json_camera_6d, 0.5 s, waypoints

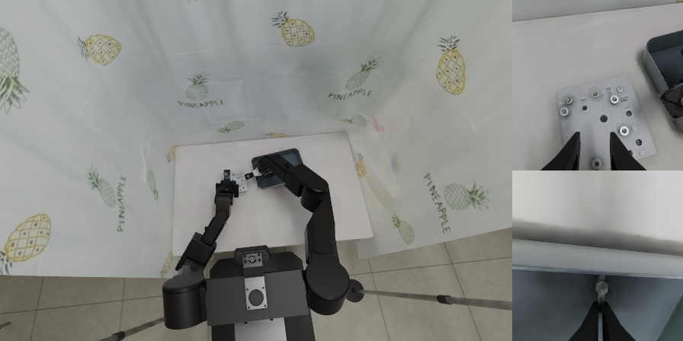R 40 11 1375, -3 20 98, -42 -89 17, 3. L -124 53 1232, 6 -42 91, 100 6 -3, 22. Camera 1292, -2 -40 -92
{"right": {"position": [0.040, 0.011, 1.375], "rotation": [-0.909, 0.401, -0.114, -0.416, -0.893, 0.173], "gripper": 0.003}, "left": {"position": [-0.124, 0.053, 1.232], "rotation": [0.039, -0.906, -0.422, 0.998, 0.058, -0.034], "gripper": 0.022}}

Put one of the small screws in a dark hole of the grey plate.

{"right": {"position": [0.035, -0.009, 1.334], "rotation": [-0.903, 0.405, -0.144, -0.423, -0.895, 0.138], "gripper": 0.000}, "left": {"position": [-0.124, 0.053, 1.232], "rotation": [0.038, -0.906, -0.422, 0.998, 0.058, -0.034], "gripper": 0.022}}
